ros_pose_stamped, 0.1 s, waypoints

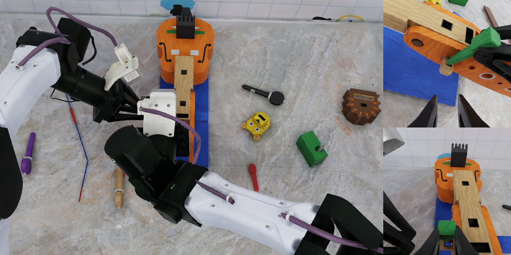R 395 47 160, 94 -4 -33, -3 -100 5, 13. L 410 94 125, -11 -81 -57, -90 -16 40, 18. Camera 1 8 841, 47 -2 -88, 1 -100 2
right_pose: {position: {x: 0.3949, y: 0.0470, z: 0.1600}, orientation: {x: 0.815, y: 0.005, z: 0.579, w: 0.029}}
right_gripper: {position: 0.0129}
left_pose: {position: {x: 0.4099, y: 0.0940, z: 0.1252}, orientation: {x: 0.732, y: -0.500, z: 0.206, w: 0.414}}
left_gripper: {position: 0.0180}

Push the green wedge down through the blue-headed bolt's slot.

right_pose: {position: {x: 0.3955, y: 0.0458, z: 0.1539}, orientation: {x: 0.817, y: 0.010, z: 0.575, w: 0.035}}
right_gripper: {position: 0.0000}
left_pose: {position: {x: 0.4099, y: 0.0940, z: 0.1252}, orientation: {x: 0.729, y: -0.504, z: 0.205, w: 0.415}}
left_gripper: {position: 0.0176}
